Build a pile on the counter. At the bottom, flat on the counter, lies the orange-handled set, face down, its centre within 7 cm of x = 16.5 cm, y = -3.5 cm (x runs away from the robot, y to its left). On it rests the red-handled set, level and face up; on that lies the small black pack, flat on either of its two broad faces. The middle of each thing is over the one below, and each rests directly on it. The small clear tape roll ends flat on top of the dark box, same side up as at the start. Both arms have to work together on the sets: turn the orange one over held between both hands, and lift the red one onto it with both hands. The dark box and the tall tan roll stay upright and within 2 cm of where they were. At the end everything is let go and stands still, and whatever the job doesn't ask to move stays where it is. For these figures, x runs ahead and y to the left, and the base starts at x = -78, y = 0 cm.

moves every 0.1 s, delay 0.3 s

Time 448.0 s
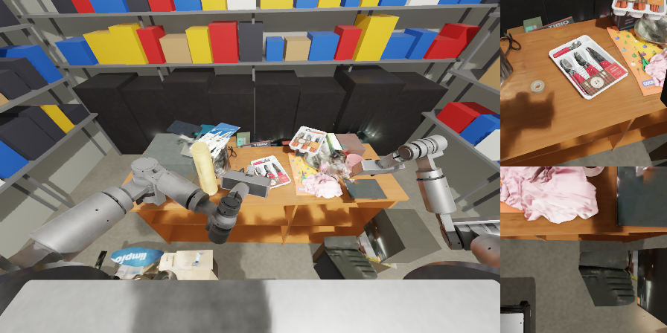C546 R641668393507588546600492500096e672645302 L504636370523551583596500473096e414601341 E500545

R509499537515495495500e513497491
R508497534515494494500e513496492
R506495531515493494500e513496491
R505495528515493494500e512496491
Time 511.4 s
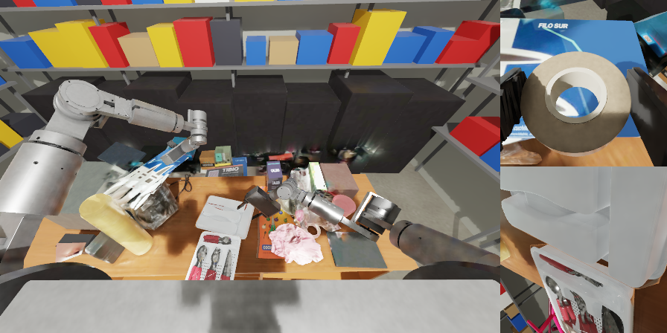C547 R491714359433574494572562469097e605658314 L397649409430558541551500586054e397551350 E500545

R504504477490512495500e501508489
R505504477490513494500e501508489
R505502478490514494500e500507489
R505501479491514494500e500507488
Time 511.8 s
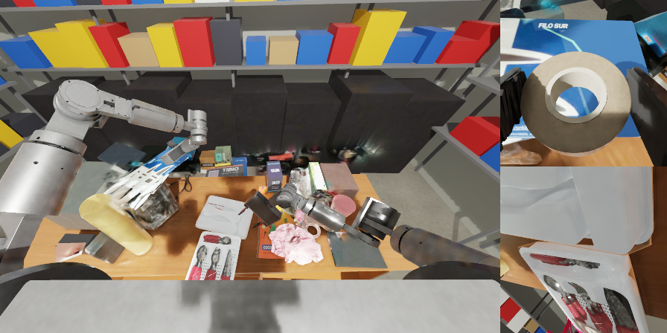C547 R492715351438578493570551450097e605661311 L397649409430558541551500586054e397551350 E500545

R506501480491515494500e500507488
R506500480491516495500e501507488
R506499481492516495500e501507488
R506498483492516496500e501507488
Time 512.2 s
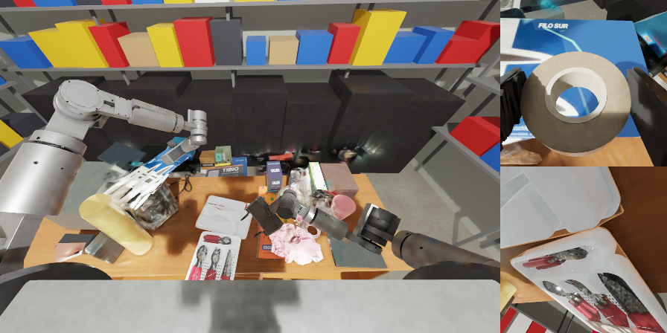C547 R495716342444583494560536429097e606664306 L397649409430558541551500586054e397551350 E500545

R506497484493517496500e501507488
R507497485494517496500e501507488
R507497485494517497500e501506488
R507496487494517498500e501506488
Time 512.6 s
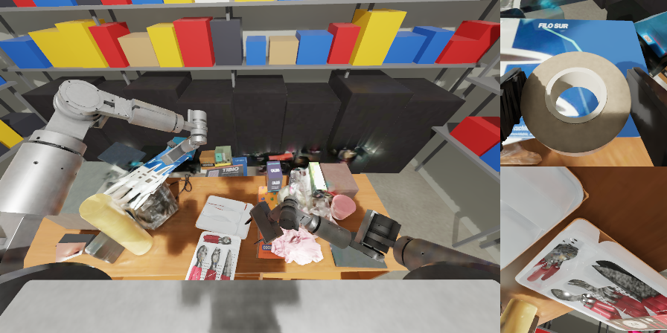C547 R499715334450587498538520410097e606667300 L397649409430558541551500586054e397551350 E500545

R506495488494516498500e501505489
R506495489495515498500e501505490
R506495490496515499500e501505490
R506495491496514499500e502504491
